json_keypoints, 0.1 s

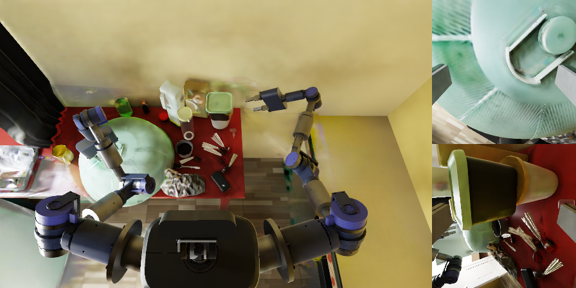R 705 -238 240, 14 84 -52, 1 -53 -85, 90. L 423 486 222, 4 3 -100, 66 -75 1, 90. Camera -92 -32 1332, 46 -1 -89, 0 -100 1
{"right": {"points": [687.6, -339.4, 302.9, 704.4, -209.4, 287.2, 705.1, -267.2, 193.7]}, "left": {"points": [417.5, 481.8, 342.0, 458.8, 444.2, 222.5, 386.8, 526.9, 221.9]}}

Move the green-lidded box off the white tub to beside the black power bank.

{"right": {"points": [702.7, -311.7, 315.7, 718.6, -180.8, 313.2, 719.1, -228.7, 214.6]}, "left": {"points": [417.6, 481.9, 342.1, 459.1, 444.3, 222.6, 387.0, 527.0, 222.0]}}
